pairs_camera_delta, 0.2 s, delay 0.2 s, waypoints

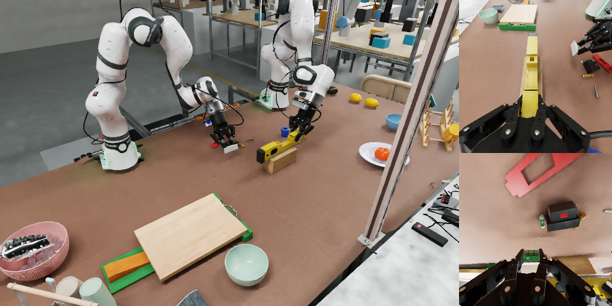R -5 -31 1499, 35 94 0, 84 -32 44, 38. L 307 -74 1453, -43 89 16, -62 -41 67, 33. Camera 857, -1 -84 -55

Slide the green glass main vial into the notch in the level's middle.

R: position x=-4 y=-2 z=-7 rotation rx=+0.4 ry=+0.0 rz=+0.3 grip=-38 | L: position x=+0 y=+0 z=+0 rotation rx=-0.1 ry=-0.1 rz=+0.5 grip=-33
